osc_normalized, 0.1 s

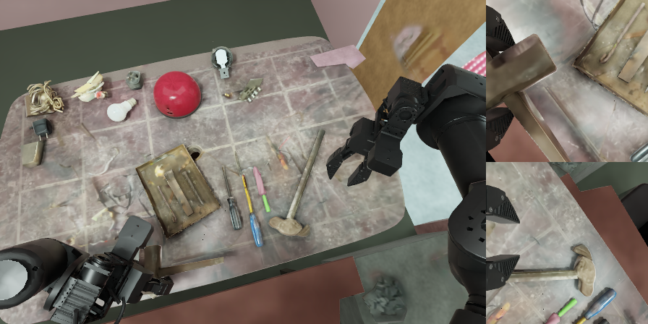R 405 -450 119, -26 20 -95, 60 80 0, 42. L 291 69 85, 0 0 -100, -63 -78 0, 74. Camera 275 -156 774, 33 -8 -94, -24 -97 0

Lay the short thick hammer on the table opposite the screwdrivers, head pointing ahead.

[0.000, 0.000, 0.000, 0.000, 0.000, 0.000, 0.20, 0.051, 0.058, 0.001, -0.006, 0.000, -0.091, 0.37]
